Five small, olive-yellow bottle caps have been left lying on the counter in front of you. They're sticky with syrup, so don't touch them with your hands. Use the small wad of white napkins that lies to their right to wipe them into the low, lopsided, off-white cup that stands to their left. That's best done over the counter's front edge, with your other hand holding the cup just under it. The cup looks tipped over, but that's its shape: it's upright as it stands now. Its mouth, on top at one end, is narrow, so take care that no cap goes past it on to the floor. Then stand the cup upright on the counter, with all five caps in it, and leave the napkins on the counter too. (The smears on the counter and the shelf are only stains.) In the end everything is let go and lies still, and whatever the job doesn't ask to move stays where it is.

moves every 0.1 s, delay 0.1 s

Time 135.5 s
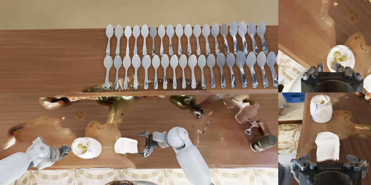C564 R490826323427568507511502599102e585783242 L398816312516596524573472562031e348680245

R502494501e510494503 L500496499e500499496
Le498504497
hold
hold
hold
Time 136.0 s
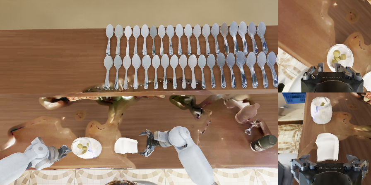C564 R491825324427568507511501599102e587782243 L399815311516596524573472562031e349677244

hold
hold
hold
hold
hold
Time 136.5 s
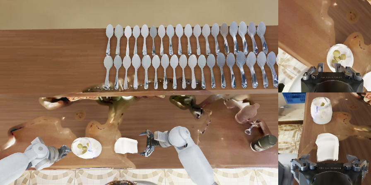C564 R491825324427568507511501599102e587782243 L399815311516596524573472562031e349677244

hold
hold
hold
hold
hold
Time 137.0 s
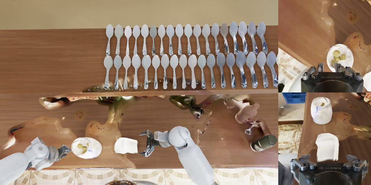C564 R491825324427568507510501599102e587782243 L399815312516596524573472562031e349677244

done
